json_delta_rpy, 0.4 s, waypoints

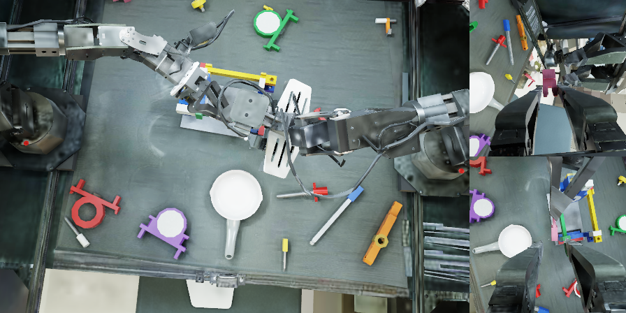R -45 -33 299, 26 52 -81, 96 -24 16, 28. L -26 15 281, -42 -83 -36, -23 -28 93, 19. Camera -272 -11 1031, 23 1 -97, 7 -100 0

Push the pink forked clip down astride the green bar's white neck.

{"right": {"position": {"x": 7.8, "y": 13.8, "z": -27.2}, "rotation": {"roll": -0.3, "pitch": 0.2, "yaw": -0.2}}, "left": {"grip": 0.00}}
